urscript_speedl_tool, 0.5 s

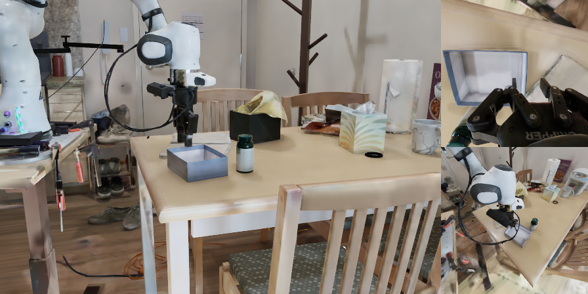R -108 310 1244, -2 100 -1, -47 0 88, 50. Camera 382, 0 25 97, 100 0 0

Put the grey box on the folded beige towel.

speedl(in_tool([-0.001, 0.000, 0.033, 0.01, -0.01, 0.01]), a=5)
rq_move(110)
